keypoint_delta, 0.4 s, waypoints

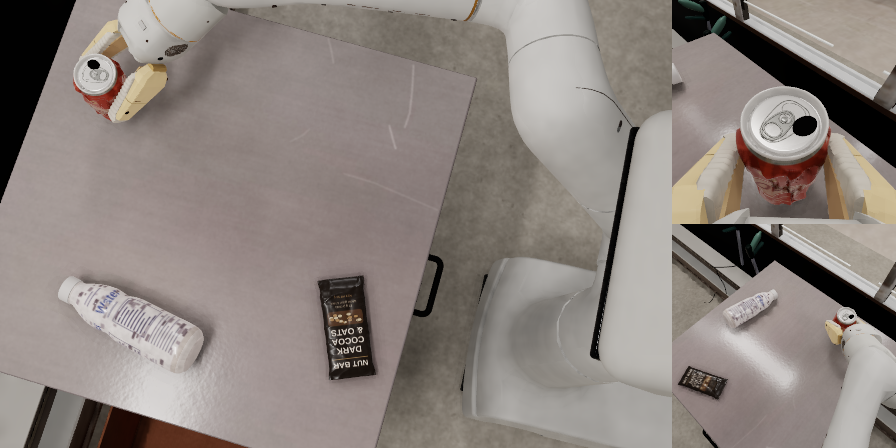R -302 971 348, -71 57 -41, -51 -1 86, 64. Camera 1067, 0 99 17, 100 0 0

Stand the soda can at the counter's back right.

R481527491496500507504501492
